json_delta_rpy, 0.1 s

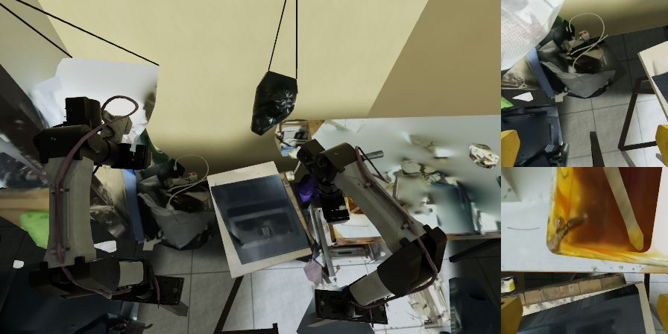R 250 -227 197, 15 -35 -93, -98 -16 -10, 94. L 272 356 307, 49 0 -87, 1 -100 1, 94. Camera -130 4 916, 55 2 -83, 8 -100 2

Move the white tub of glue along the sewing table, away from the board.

{"right": {"position": {"x": 0.0, "y": -7.8, "z": -5.3}, "rotation": {"roll": -1.2, "pitch": 1.2, "yaw": -1.4}}}
